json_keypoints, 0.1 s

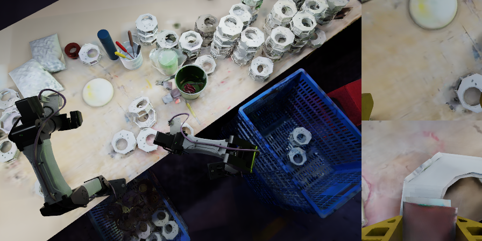R 199 -70 63, 47 -2 -88, -3 -100 0, 39. L 279 358 302, 46 1 -89, -1 -100 -1, 94. Camera -43 -60 1133, 28 -4 -96, -15 -99 0
{"right": {"points": [142.7, -67.4, 168.8, 199.6, -40.2, 62.5, 197.9, -99.1, 62.8]}, "left": {"points": [223.4, 357.2, 408.0, 278.5, 300.6, 301.1, 279.5, 415.0, 302.3]}}

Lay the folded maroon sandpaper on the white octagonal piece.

{"right": {"points": [143.1, -66.4, 157.3, 202.9, -42.6, 52.3, 200.4, -98.2, 53.0]}}
